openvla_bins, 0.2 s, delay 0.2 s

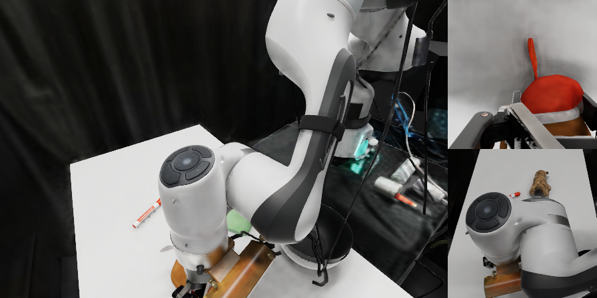R -30 300 459, 4 83 56, -66 45 -61, 59. Camera 538, -3 -83 -56

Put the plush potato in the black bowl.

156 103 124 128 128 128 57
